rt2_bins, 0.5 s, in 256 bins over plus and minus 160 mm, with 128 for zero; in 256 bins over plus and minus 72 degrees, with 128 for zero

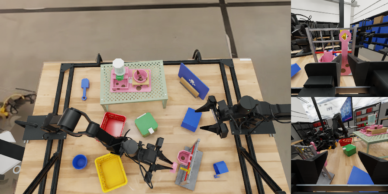R -22 -221 173, -12 98 -13, 97 9 -23, 80. L -206 -88 127, -36 -93 -1, -93 36 0, 14. Camera -308 7 1020, 43 0 -90, -2 -100 -2

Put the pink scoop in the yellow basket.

0 128 128 128 128 128 128 0 128 147 139 140 116 122 255
